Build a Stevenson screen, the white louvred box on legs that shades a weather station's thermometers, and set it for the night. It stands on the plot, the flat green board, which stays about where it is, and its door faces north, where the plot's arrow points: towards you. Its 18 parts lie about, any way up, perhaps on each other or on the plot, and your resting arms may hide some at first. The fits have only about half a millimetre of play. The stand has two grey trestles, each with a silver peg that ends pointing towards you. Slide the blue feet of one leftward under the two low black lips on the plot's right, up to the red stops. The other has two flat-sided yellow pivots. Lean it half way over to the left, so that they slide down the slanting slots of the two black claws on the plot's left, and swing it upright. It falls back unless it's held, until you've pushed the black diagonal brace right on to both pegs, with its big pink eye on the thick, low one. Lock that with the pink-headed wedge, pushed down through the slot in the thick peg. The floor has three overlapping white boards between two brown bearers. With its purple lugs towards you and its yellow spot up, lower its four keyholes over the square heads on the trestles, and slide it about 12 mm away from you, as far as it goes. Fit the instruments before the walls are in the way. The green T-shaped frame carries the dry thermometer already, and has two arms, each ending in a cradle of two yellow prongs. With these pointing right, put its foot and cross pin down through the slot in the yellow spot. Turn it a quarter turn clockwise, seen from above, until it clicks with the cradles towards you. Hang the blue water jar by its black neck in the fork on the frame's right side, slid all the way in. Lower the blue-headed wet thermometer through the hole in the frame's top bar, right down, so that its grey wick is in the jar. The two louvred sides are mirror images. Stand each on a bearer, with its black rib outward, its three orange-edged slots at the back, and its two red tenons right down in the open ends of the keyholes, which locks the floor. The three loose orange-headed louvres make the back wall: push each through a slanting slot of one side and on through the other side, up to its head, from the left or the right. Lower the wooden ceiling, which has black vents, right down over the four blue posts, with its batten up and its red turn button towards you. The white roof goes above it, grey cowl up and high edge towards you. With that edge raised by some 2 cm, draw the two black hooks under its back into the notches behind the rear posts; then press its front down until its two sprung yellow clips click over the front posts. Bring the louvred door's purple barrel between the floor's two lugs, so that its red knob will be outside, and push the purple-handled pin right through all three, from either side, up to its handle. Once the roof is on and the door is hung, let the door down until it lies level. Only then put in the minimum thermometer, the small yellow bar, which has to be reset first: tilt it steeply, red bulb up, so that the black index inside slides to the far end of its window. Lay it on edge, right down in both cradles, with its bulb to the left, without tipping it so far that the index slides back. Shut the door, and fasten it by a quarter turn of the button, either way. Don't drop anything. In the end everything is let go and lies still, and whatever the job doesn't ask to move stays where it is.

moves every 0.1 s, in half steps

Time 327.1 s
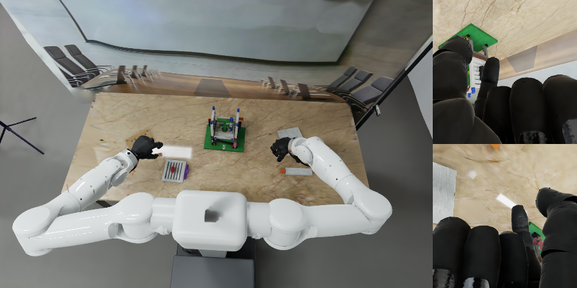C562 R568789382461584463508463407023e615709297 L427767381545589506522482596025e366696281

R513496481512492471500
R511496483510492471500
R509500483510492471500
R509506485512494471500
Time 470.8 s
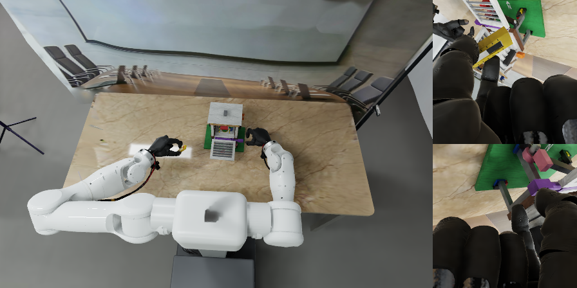C562 R533797412415550513484498401021e562772292 L455764381589545492506506600016e365704298

L537504488488506469490
L537504488486504467490
L539504488486504467490
L539506486486506467490
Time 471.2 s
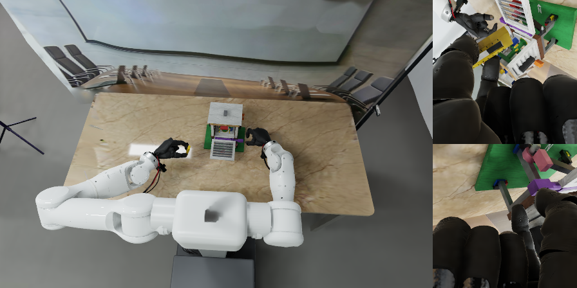C562 R533797412415550513484498401021e562772292 L462764379596522485512513598016e366710303

L539506486486506467490
L537506488486504467490
L539506488486504469490
L535508488486504471490
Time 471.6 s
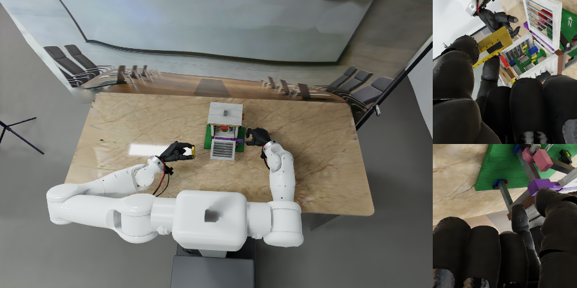C562 R533797412415550513484498401021e562772292 L469764377598497481519518596016e368717308

L530508490488502471490
L518512497487500477490
L512514499485498481490
L496518506483494485490
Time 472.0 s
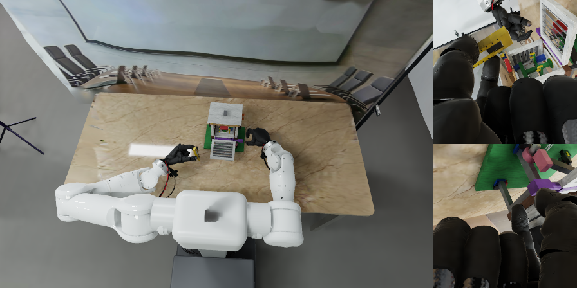C562 R533797412415550513484498401021e562772292 L472766377596480484521524595016e370723311

L485524513481490489490
L465532522480484499490
L453534527480482505490
L463522518486488505490
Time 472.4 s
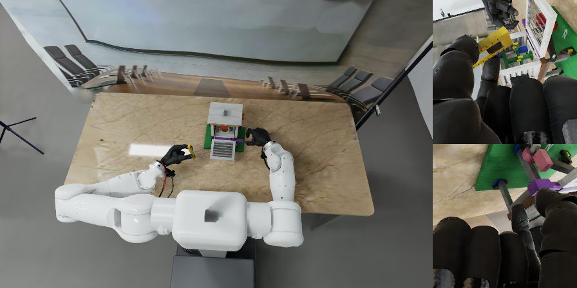C562 R533797412415550513484498401021e562772292 L465771381597477497511536592016e369722310

L461522518488488507490
L455526522484486509490
L455524522486486509490
L475510513494492504490
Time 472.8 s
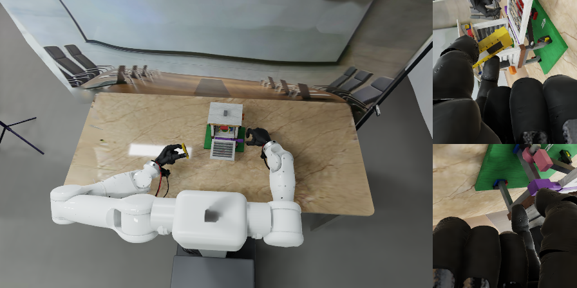C562 R533797412415550513484498401021e562772292 L458776385598482507502545589016e368719308

L479508513494492504490
L477510515492492504490
L477508513494492504490
L483506511496494502490
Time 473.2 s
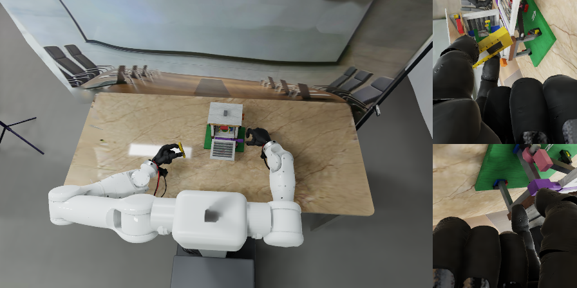C562 R533797412415550513484498401021e562772292 L453778387598485513496549587016e367718307

L485504511496496502490
L487506511496496502490
L487504511498496502490
L488504509496496502490
